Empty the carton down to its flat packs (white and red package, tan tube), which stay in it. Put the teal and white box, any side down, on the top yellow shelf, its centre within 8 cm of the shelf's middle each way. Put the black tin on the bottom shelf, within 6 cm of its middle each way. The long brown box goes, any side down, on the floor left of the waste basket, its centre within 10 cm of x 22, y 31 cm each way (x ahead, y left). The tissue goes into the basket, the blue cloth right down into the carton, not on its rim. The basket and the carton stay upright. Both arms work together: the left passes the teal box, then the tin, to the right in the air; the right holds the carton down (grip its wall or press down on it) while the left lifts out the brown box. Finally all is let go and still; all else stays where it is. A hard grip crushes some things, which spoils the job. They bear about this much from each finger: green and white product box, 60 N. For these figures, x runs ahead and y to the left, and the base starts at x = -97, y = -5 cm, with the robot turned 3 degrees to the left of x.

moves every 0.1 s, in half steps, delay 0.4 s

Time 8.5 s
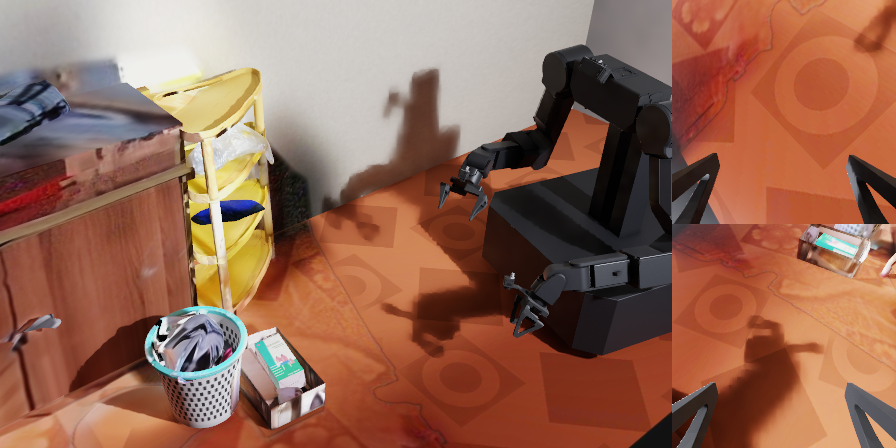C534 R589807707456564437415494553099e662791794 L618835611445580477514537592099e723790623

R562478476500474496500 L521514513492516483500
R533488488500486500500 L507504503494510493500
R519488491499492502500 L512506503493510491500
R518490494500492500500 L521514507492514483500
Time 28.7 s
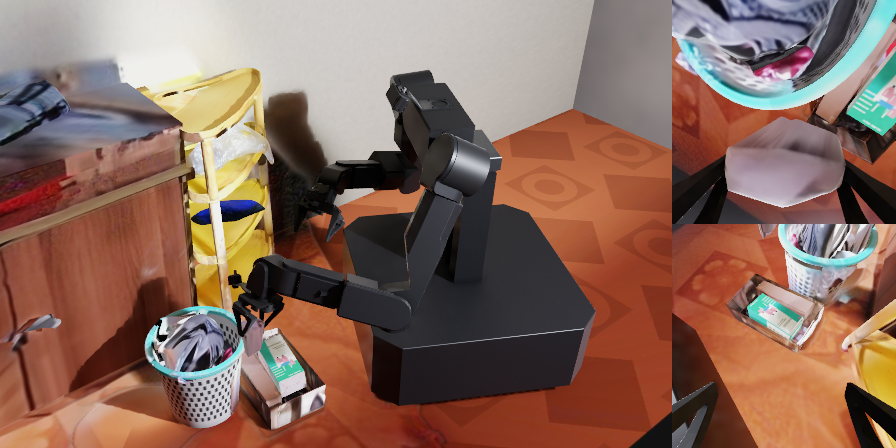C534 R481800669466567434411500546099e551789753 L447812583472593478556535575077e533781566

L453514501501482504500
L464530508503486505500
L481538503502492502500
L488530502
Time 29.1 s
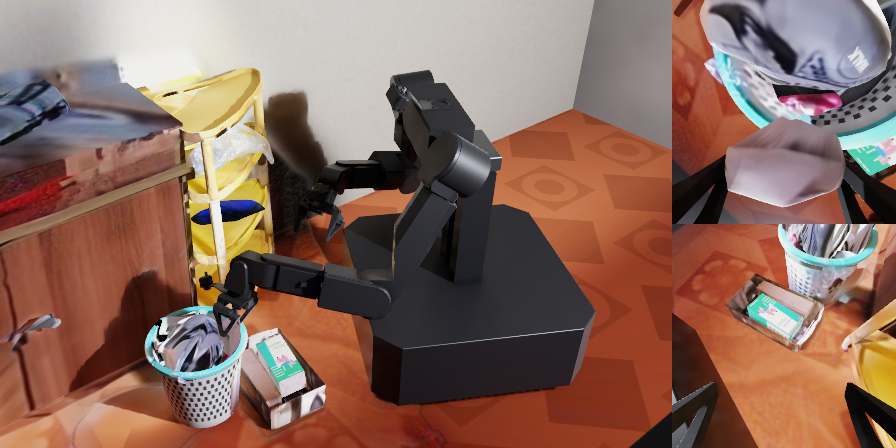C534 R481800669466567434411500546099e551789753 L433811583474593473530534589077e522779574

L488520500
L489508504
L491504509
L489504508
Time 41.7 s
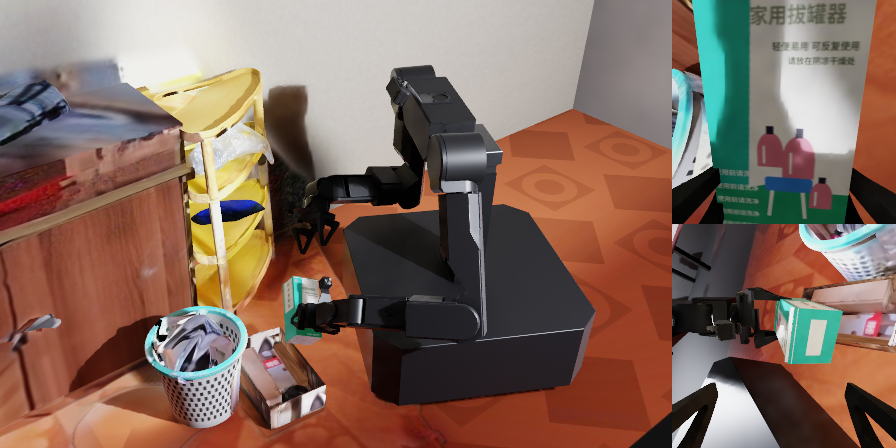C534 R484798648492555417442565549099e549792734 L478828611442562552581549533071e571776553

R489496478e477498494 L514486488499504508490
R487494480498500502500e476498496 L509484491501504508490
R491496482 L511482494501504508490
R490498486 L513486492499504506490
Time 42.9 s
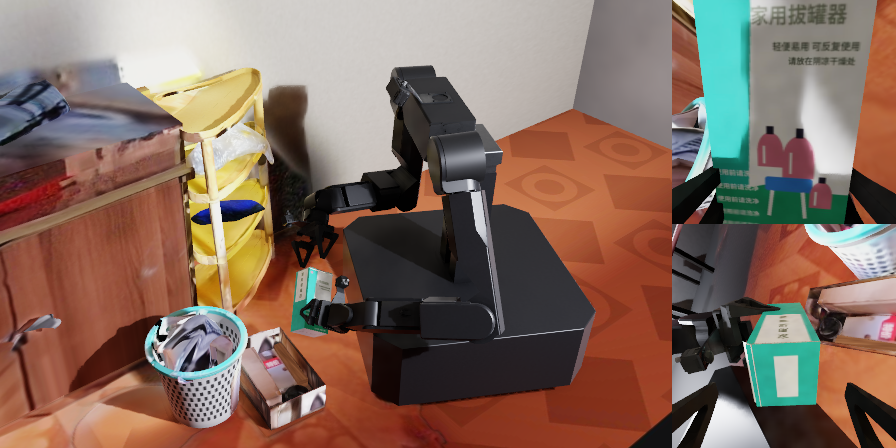C534 R483802641493554416444567548099e545793731 L483823612436548560575558532071e578773550

R498496498 L500494498
R498496498 L500494500
hold
hold
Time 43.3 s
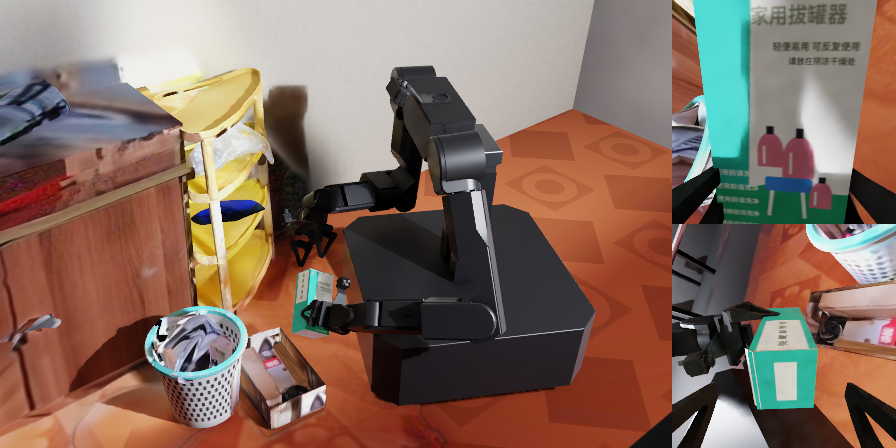C534 R482801640492554416443567548099e544793730 L484823610437549560575559531071e579772549

hold
hold
R497512481500498500500
R494522465500496502500
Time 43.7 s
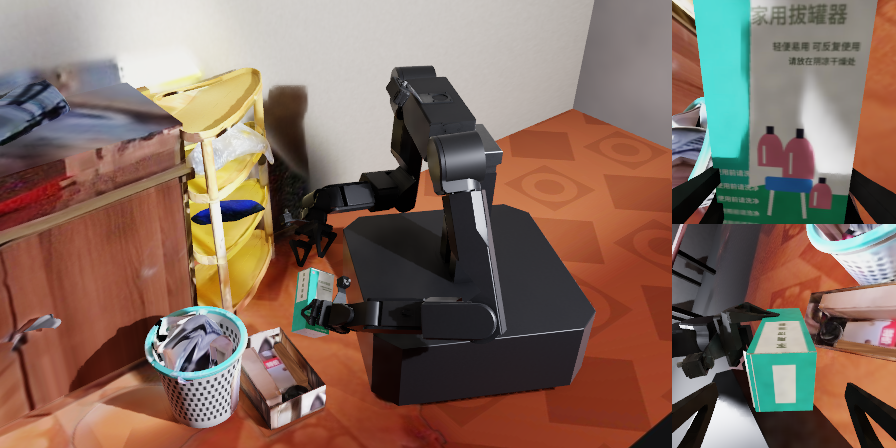C534 R482801640492553416443567548099e544793730 L484823610437549560575559531071e579772549

R497520469
R498520477500496500500
R497518479
R498518477
R501510484
R500508488
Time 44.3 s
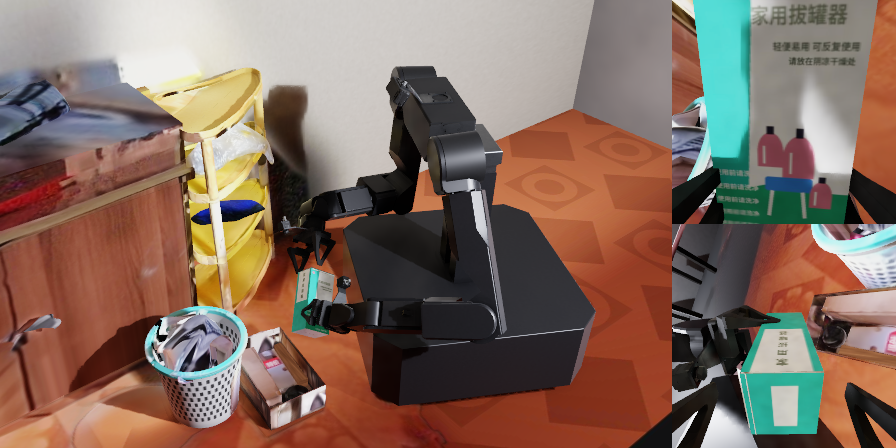C534 R481804634493553415441566546099e542794727 L484823610437549560575559531071e579772549

R498508489
R498506486
R500506486
R500508488
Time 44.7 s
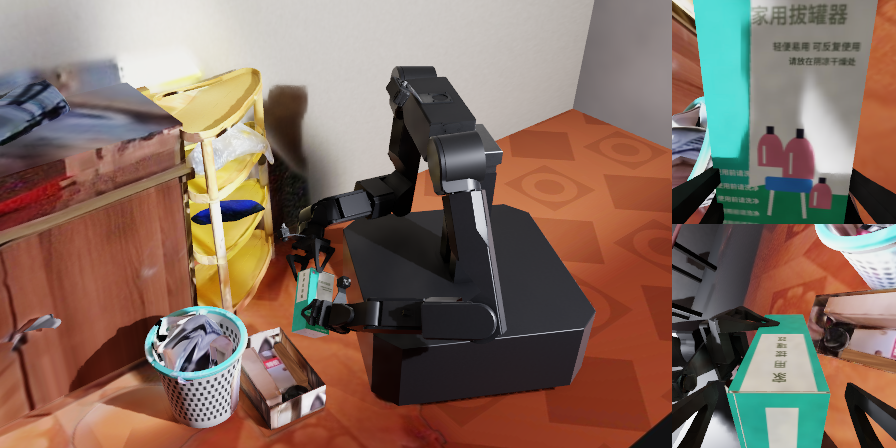C534 R481807631494553415441566546099e540794724 L484823610437549560575559531071e579772549

R500506490
R501504496500500500491
R500500498500500500491
R500500500500500500482
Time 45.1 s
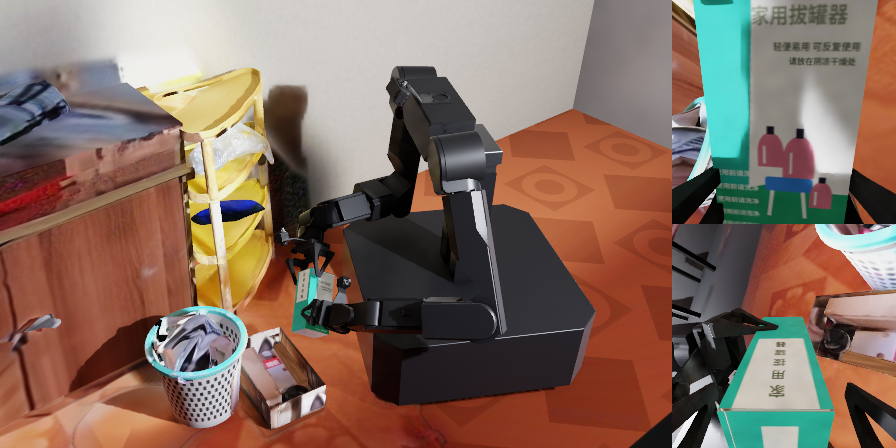C534 R480808628494553415441566546099e540794723 L484823610437549560575559531071e579772549

R500500500500500500482
R500498500500500500482
R500498500500500500482
R500498500500500500482
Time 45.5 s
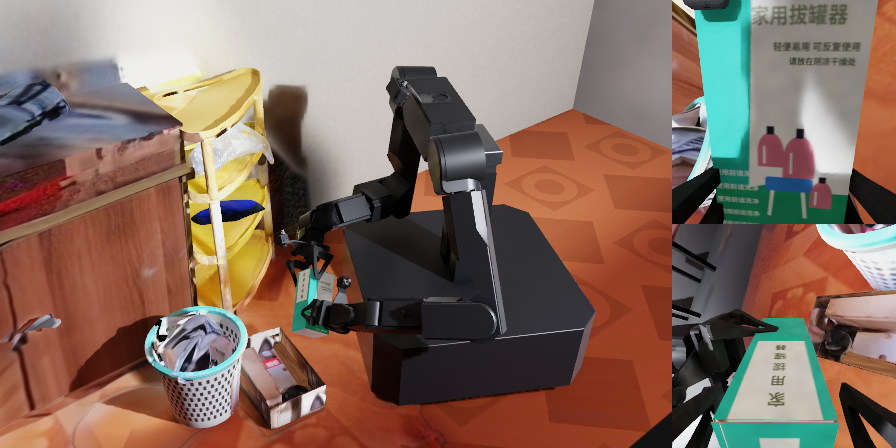C534 R480809627494553415441566546087e539794722 L484823610437549560575559531070e579772549

R500498502500500500482
R498498502500500500491
R498498502500500500491
R498498502500500500491
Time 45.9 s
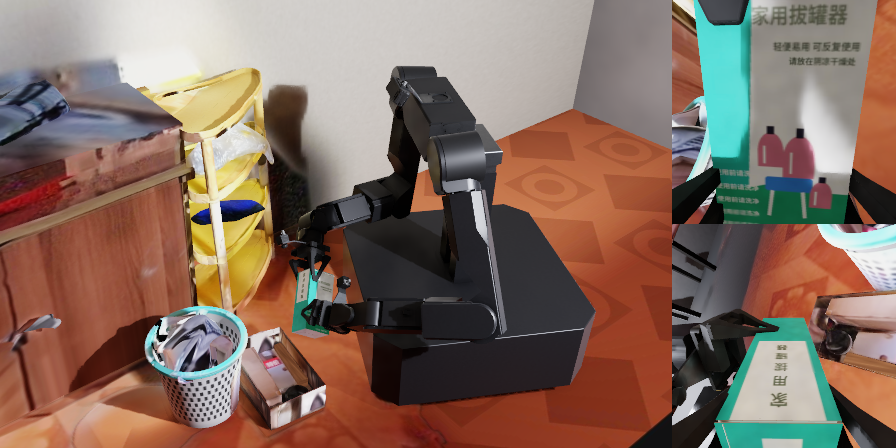C534 R481809627494553415440566545063e539794722 L484823610437549560575559531070e579772549

hold
hold
hold
L500500500500500500530
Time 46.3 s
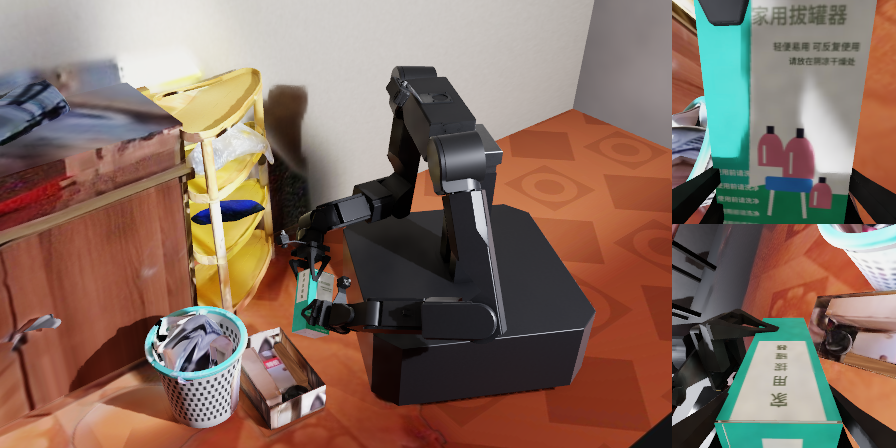C534 R481809627494553415440566545063e539794722 L484823610437549560575559531070e579772549

L500498500500500500530
L498502498498500500520
R500496502
R500494500
R502494500
R502494500
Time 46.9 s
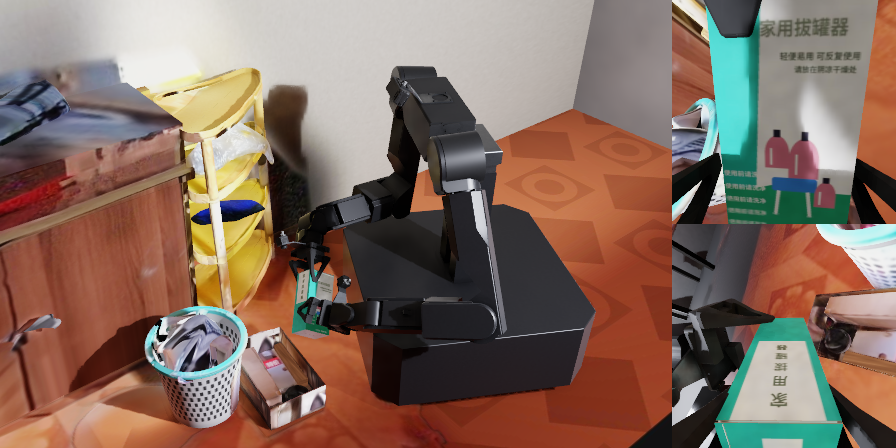C534 R480810627495553416441566546063e539794722 L484822611436548561574559531097e579772549

R500494500 L517488484
R500494500 L533476469
R500494500 L545468459
R500494500 L541464460
R491468507496504512490 L528468476
R480442513494508523490 L521476485
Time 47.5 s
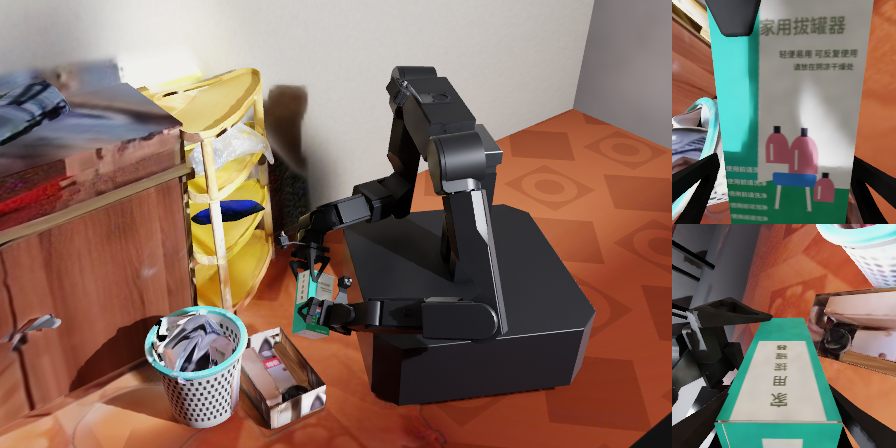C534 R480810627495553416441566546063e539794722 L484822610437548560574560530099e579772549

R479436519494508525490 L513480492
R478438523494508523490 L512488488500498498500
R476440525496510526490 L506490485499496496500
R478440523494510523490 L504492485
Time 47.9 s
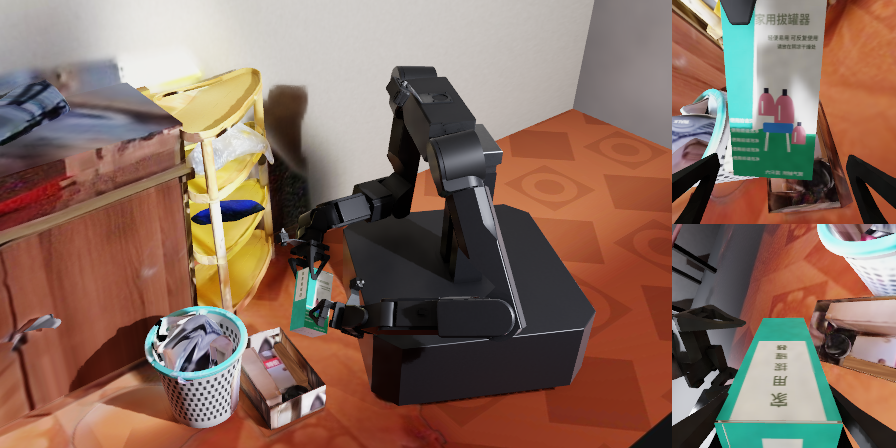C534 R479806627491551415438564545063e539794722 L493817602437550560575559530099e587763542

R480438523494508523490 L497500483497494493490
R478436525494508525490 L491512478494488487490
R478440523494510523490 L485510479494490487481
R474438522494510523490 L473512478492488487481
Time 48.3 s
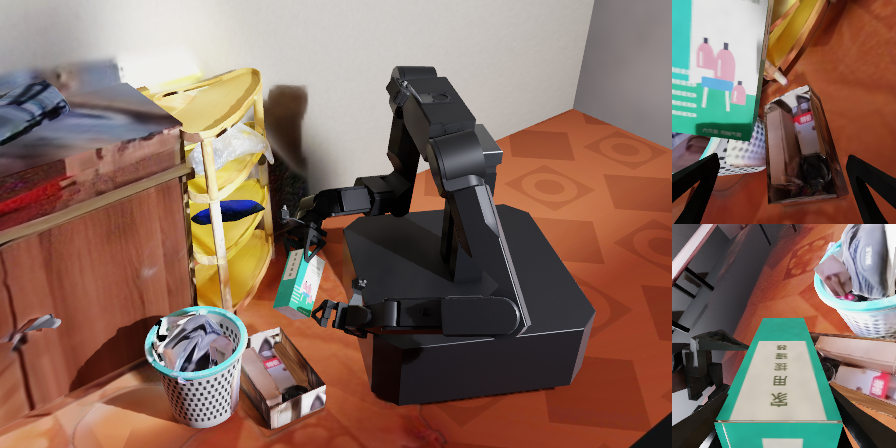C534 R474794629478545414431555546063e539794724 L494816600437551558575558531099e588761541

R472432522494510525490 L464518470490484484481
R470432524496510526490 L465520476492484485481
R472430522494508525490 L465522480492484485481
R472428522494510527490 L465524480495484483481
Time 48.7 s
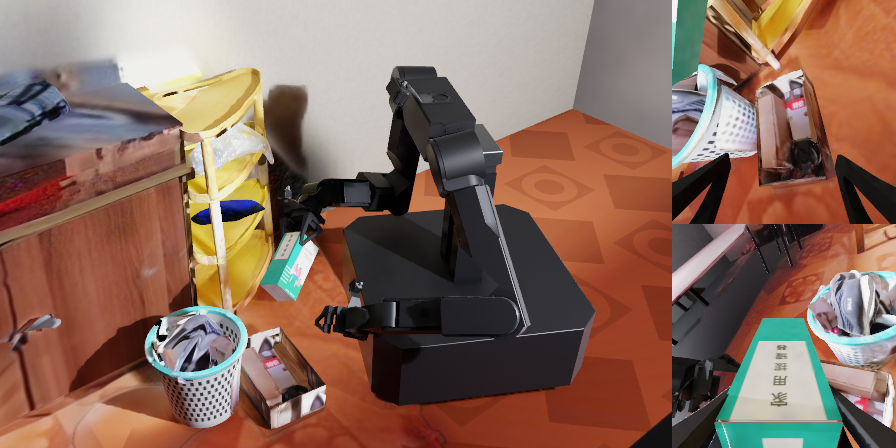C534 R470781633465535413425544548063e539793725 L494819596439561551579552532076e587761540

R472434522494510525490 L464522482494484485481
R474432522494508525490 L466524482492484485481
R470432524496510528490 L468528485495484483481
R470434524496510526490 L466524484494484485483
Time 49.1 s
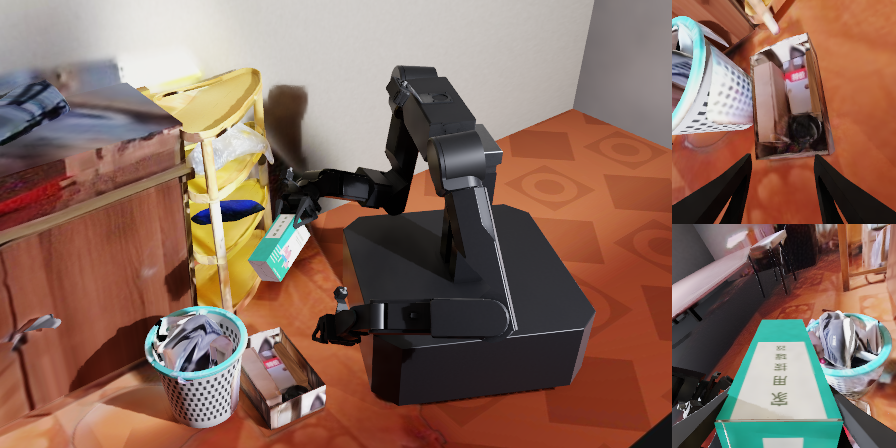C534 R465768636455524414421533551063e537793726 L489824589444573539582544536044e582764541

R474434522494510525490 L468526483495484483487
R472430524494510527490 L470528485495484481492
R474434522494510523490 L468528487495486483500
R472432524496512524490 L467528489495486483500
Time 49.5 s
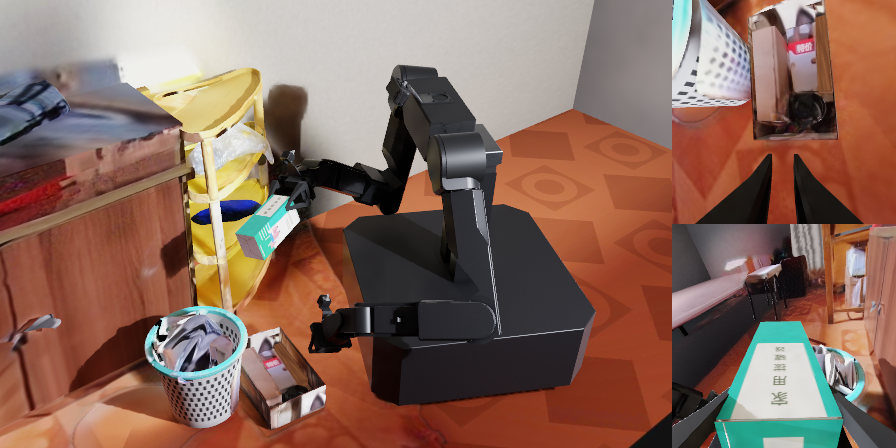C534 R460755640447511416419521554062e533792726 L484830583450582526583537541012e576768544

R474430522495510521490 L469532489493484481500
R474428522495510519490 L471532493495486483500
R478426523497512516490 L470536499498490488500
R480426521496512512490 L467544501498492488500
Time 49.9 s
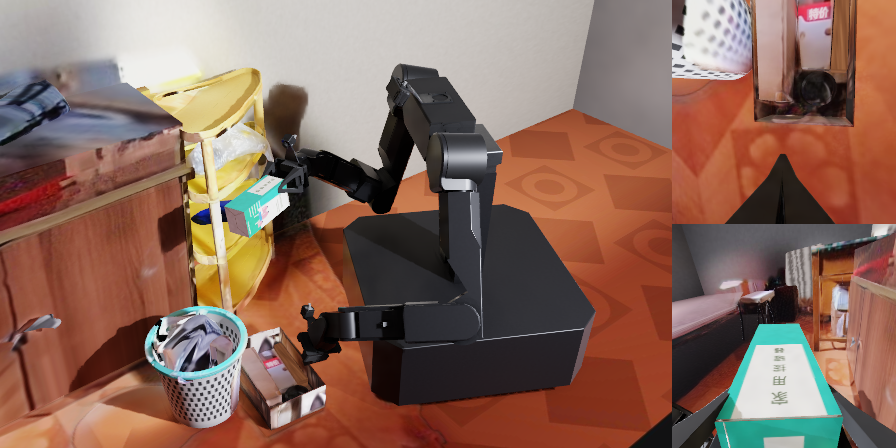C534 R456744643441499419419511558062e528791726 L479834578458589516583531547000e569771547

R483418520494512511490 L466548499496492487500
R490444511495508507490 L477532506499494492500
R494442509495508503490 L476538510503496494500
R487436516498512500490 L468552509
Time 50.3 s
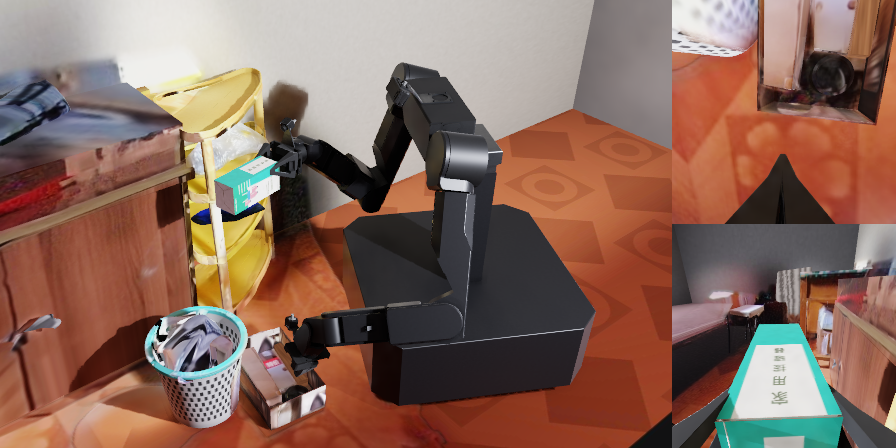C534 R451730647436490424423502564062e521789724 L473841573468594505581525554000e559774551

R487408516495512507490 L459560514501498496500
R494428513495508507490 L473544514
R494438511495508503490 L485534516
R487438516496512499490 L486528510
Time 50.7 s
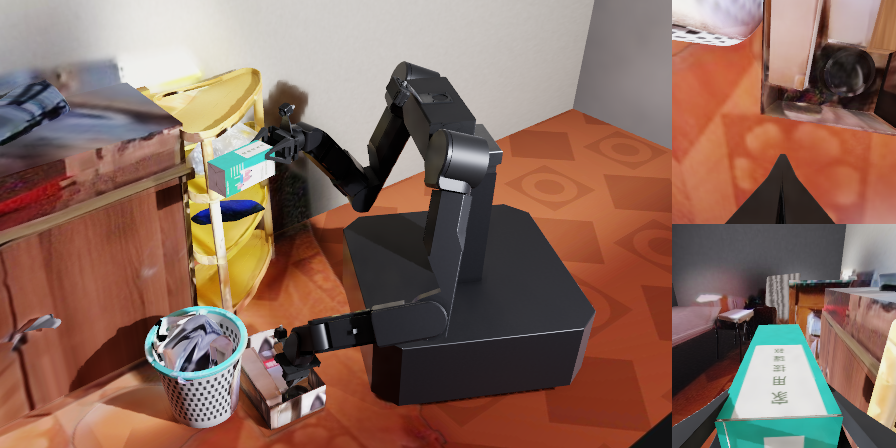C534 R449720650431490428428500569062e514786721 L468849571471596502580522556000e551775554

R487412518493512505490 L482526513
R494436513495508505490 L485516516
R488448522495514503490 L493508517
R478452537498522498490 L496502514
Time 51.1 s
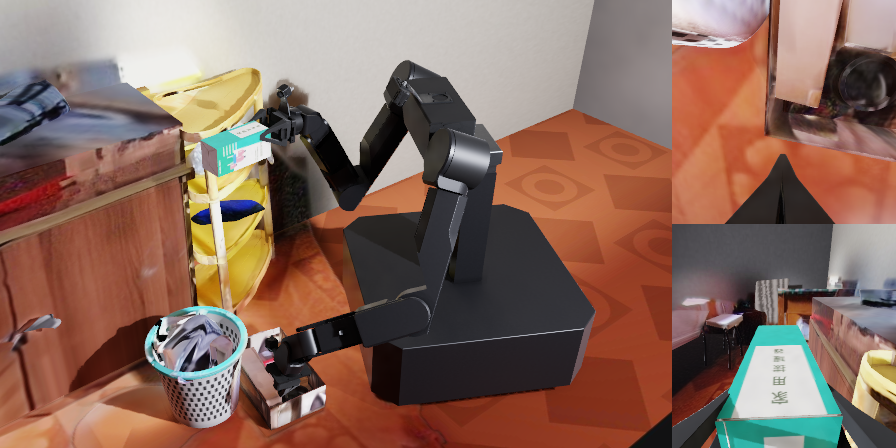C534 R447710652427489432432499573061e506782717 L463856571472596502580522556000e543775557

R483446528496516501490 L496500515
R482460540495520503490 L496500515
R473482556498528498490e484484514 L494500513
R477486545498522498490e487486516 L495498507
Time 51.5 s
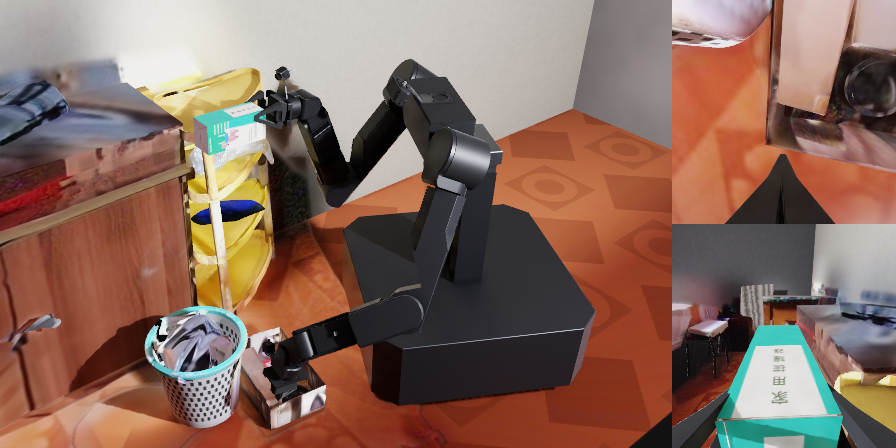C534 R444697658420488441441499580061e497776713 L462860571473596501580521557000e539775559

R478484549502524502490 L498498502
R470494562500532500490
R473496552500524498490
R469500554501524496490
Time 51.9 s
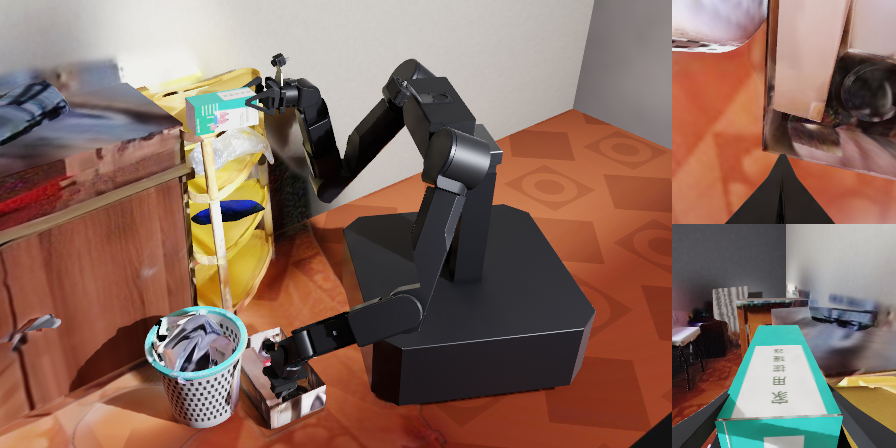C534 R440691666412487454454501589061e492772712 L461860573473596502580521556000e539775560

R463498565501532496490
R465500555501526496490
R465504553501524496490
R461508567501532494490
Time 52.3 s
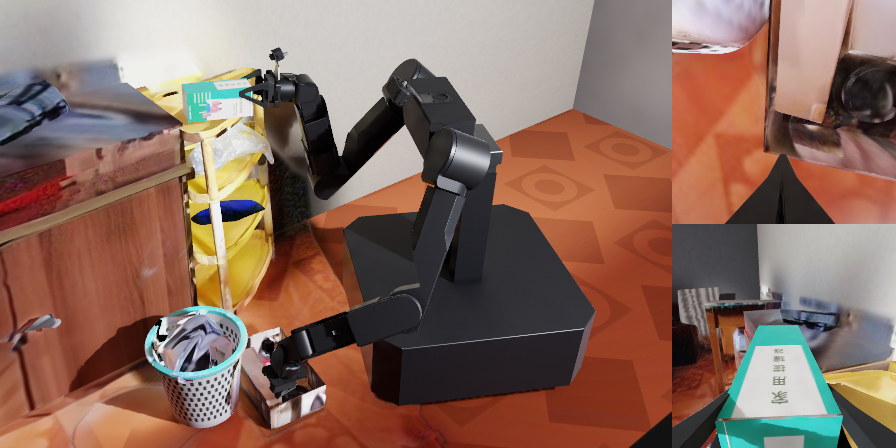C534 R436689676405486470470500595061e490770714 L461860573473596502580521556000e539775560

R462508559501528492490
R463510555499524492490
R461512565499530492490
R464514559501526492490
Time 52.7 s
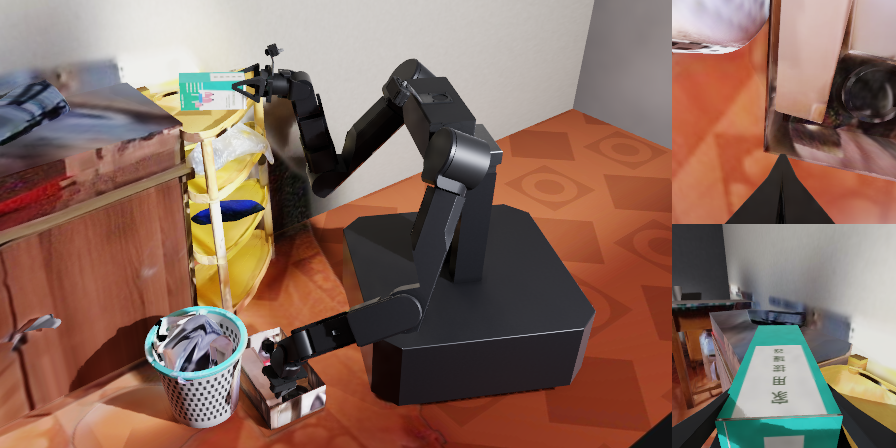C534 R431689687401487489489500599061e490770716 L461860573473596502580521556000e539775560

R466522549501520492490
R470526548499522492490
R475528541499518492490
R480536525502510490490
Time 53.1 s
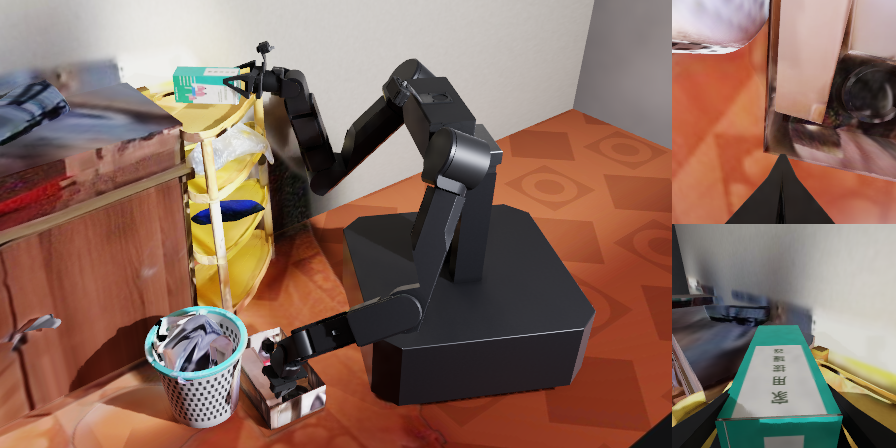C534 R427691697401491506506501600061e489769717 L461860573473596502580521556000e539775560

R485540520502508490490
R485542520500508490490e521520493
R487534516501506492490e518516491
R491530509499504494490
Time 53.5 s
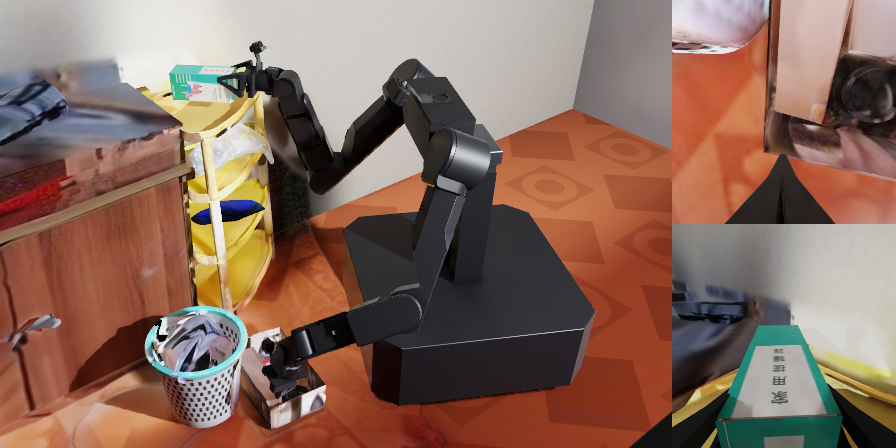C534 R423693704402494518518501598061e489769718 L461860573473596502580521556000e539775560

R492532499499502494490
R492532499497500493490
R492532499497500493490
R492532501499502494490
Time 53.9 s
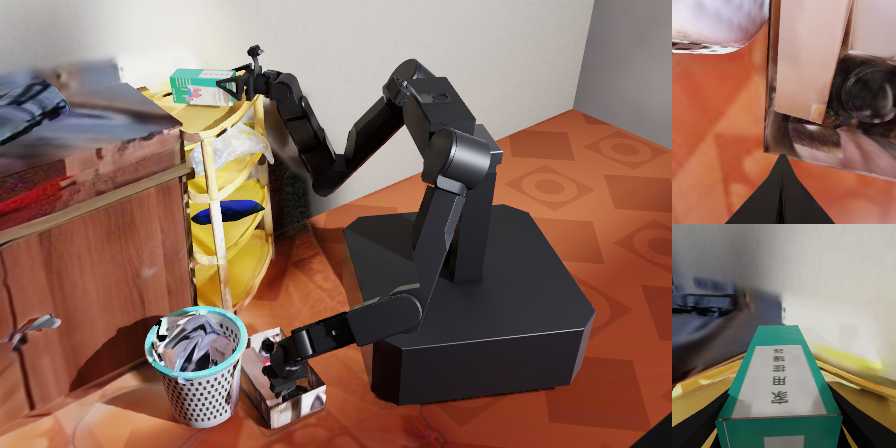C534 R421698708402496522522500598061e492771718 L461860573473596502580521556000e539775560

R492526499499502494490
R492520499
R492518499
R492518499
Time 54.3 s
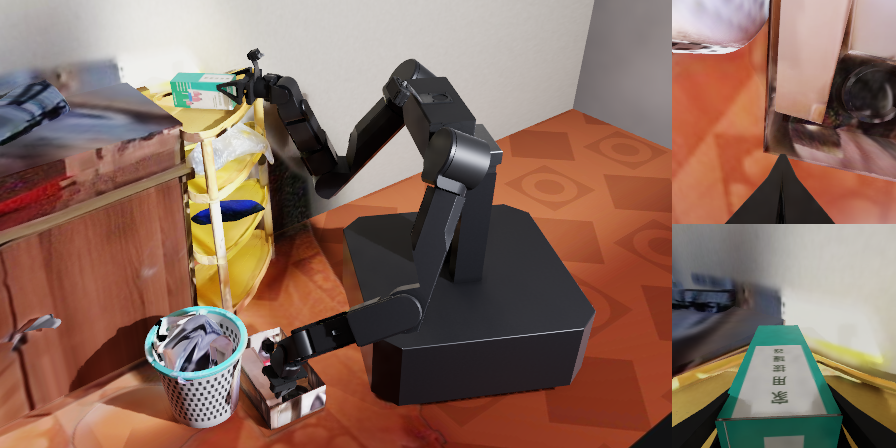C534 R421700708402497522522500598061e494773718 L461860573473596502580521556000e539775560

R492518499
R492518499
R492518499
R492516499
R494516499
R494514499
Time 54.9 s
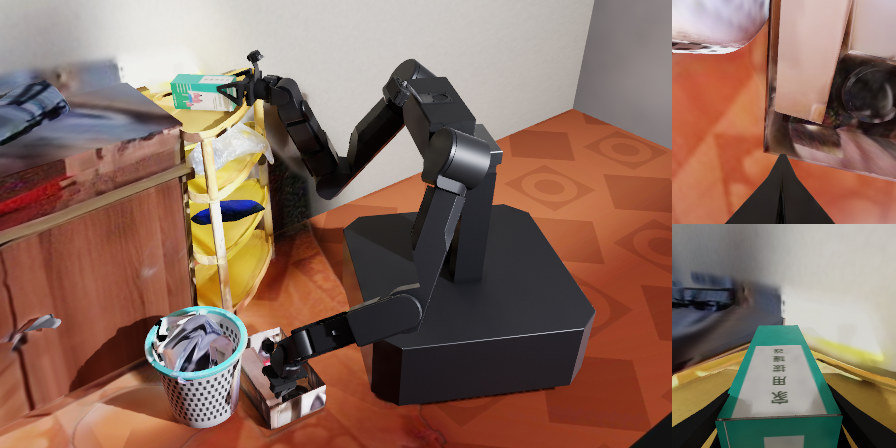C534 R421701708403497522522500598061e494774718 L461860573473596502580521556000e539775560

R494514499
R494512499
R498504500
hold
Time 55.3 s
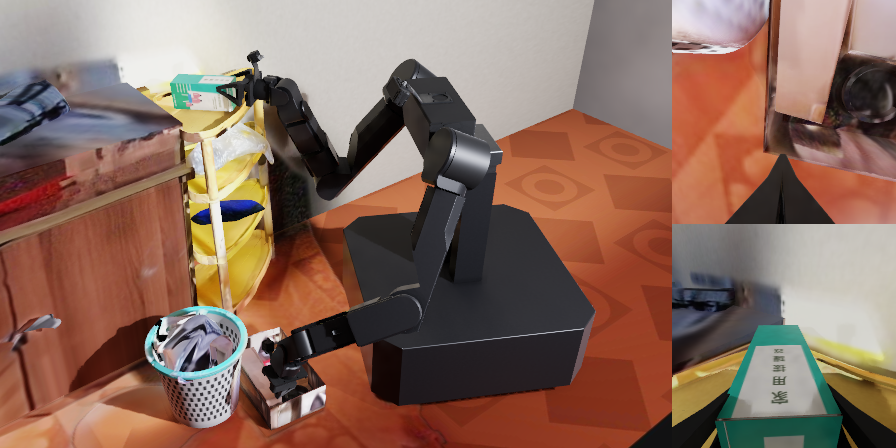C534 R421702708403497522522500597061e494774717 L461860573473596502580521556000e539775560

hold
hold
R500500500500500500529
R500500500500500500529
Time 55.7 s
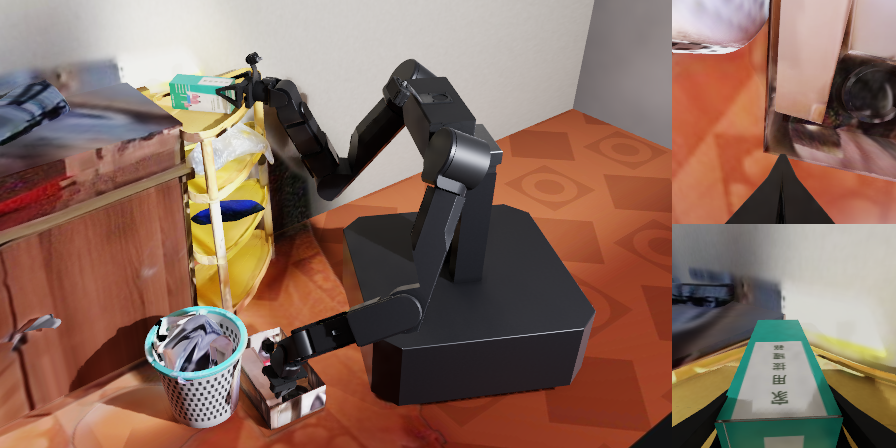C534 R421703708403499522522500597061e495774717 L461860573473596502580521556000e539775560

R502492500500500502520
R505488497502498502505
R503488496
R505486497
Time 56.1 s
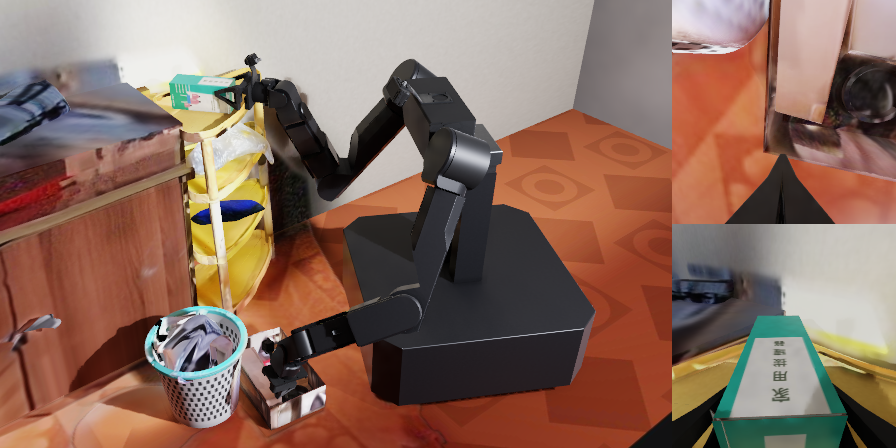C534 R420705708403501523523500597077e495774717 L461860573473596502580521556000e539775560

R505488497
R532484491 L493520505500504500500
R561480483 L487544506500506500500
R555478483501498506500 L491536507
R557478473500490512500 L491530503501500496500
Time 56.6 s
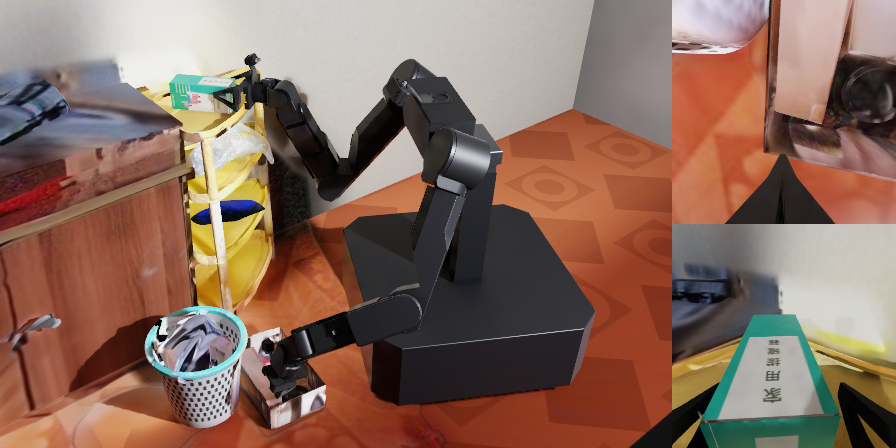C534 R420705709403501523523500597088e495775717 L461860573473596502580521556000e539775560

R563472472500484512500 L488534496
R565472460499472516500 L492532499
R558472457499466520500e526516504 L497524508
R553480460501466518500e529516511 L506514511
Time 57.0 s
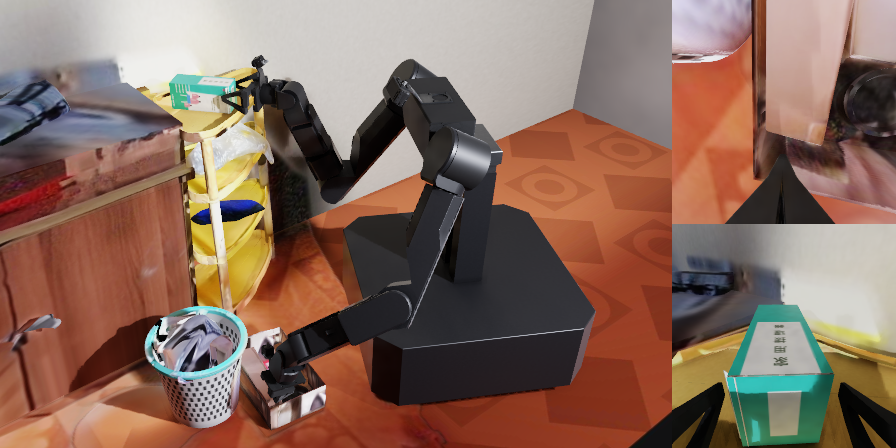C534 R426706706403504522522499597089e497776716 L459867575473596504582521554000e532774563

R550480465497468518500 L508504515
R550482463499468516500 L506498523
R550488463502468514500 L509498532
R550502463502472512500 L507496533
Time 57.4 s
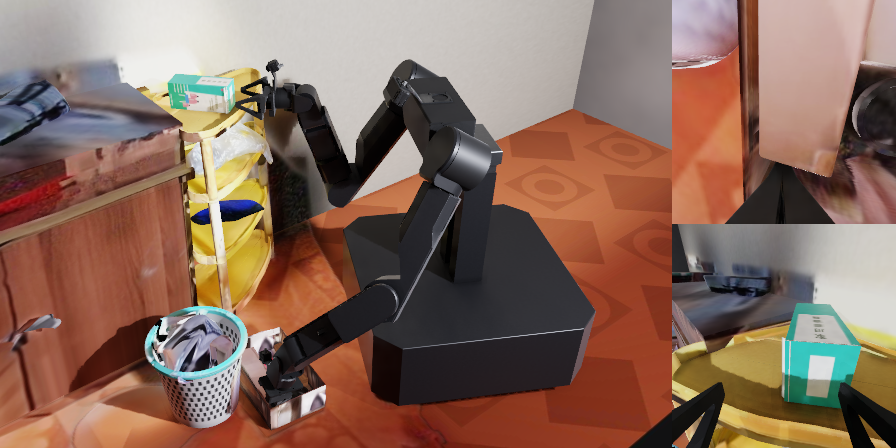C534 R435706696400500501501500600089e502780717 L458872576473596504582521554000e526774568

R547516461503474509500 L502492527
R543518460503476505500 L497488522
R541516462505478505500 L498480514
R543516456503476505500 L499472506
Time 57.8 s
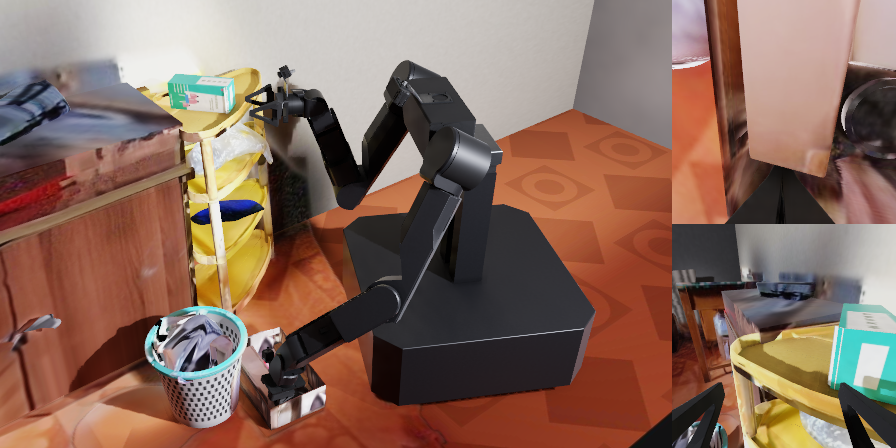C534 R441708687403495478478502597089e508783720 L459873578475597502582521553000e528775568

R543526456504476503500 L498468498
R544526454503474505500 L496458485
R543528456506474503500 L499452482501498504500
R539530456506476501500 L496450487503500505500
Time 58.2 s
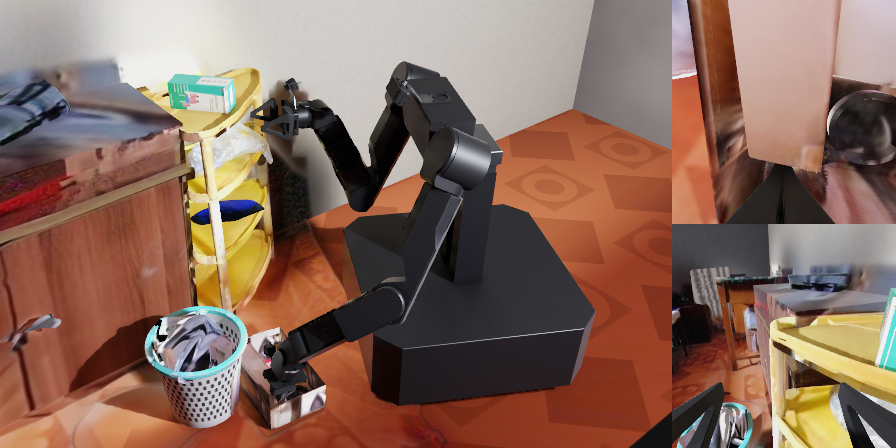C534 R448716677409496459459502591089e518787723 L460872583475597503582520553000e531776568

R535534459506478501500 L497456495509498506540
R531542460507480497500 L493462503515496508540
R526546466507482495500 L500468502513496506540
R518550475509490491491 L502474500513496506531
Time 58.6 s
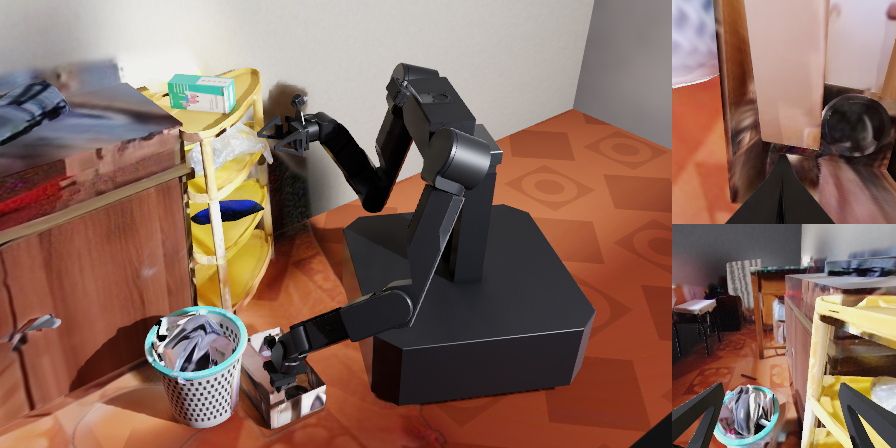C534 R455725667418498443443502582089e526790726 L461865584475597504583519553000e535777566

R508560485514498488491e526504504 L498478502515496506518
R506562487514500486482 L498480502515496506507
R504562488515502484482 L496494497510496504500
R504556486512502486482 L497508493506496503500
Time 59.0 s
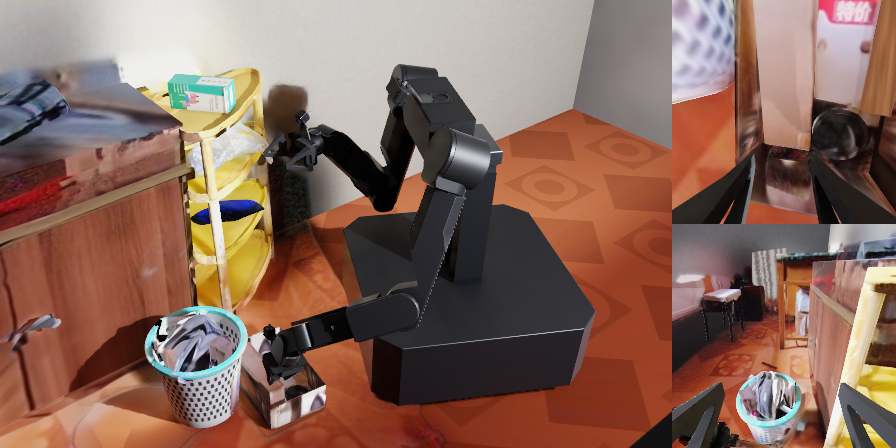C534 R460735659426504433433502574087e532791729 L460860588472595514582516556049e538778564

R504556486510502485484 L495516495
R504532490508502491490 L499512494
R504532490507502493500 L493510505
R502542490509502491500 L485508508
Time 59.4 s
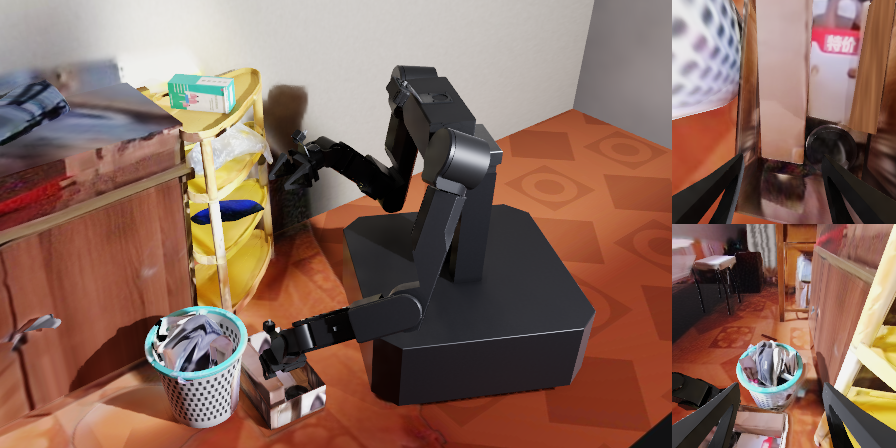C534 R460750657427521435434502575061e538792729 L459858591468592523580514558060e539778564

R504562486513502484500 L485512506
R500534490508502491500 L489508502
R500530488505500493500 L494502499
R500544490510502487500 L494496497
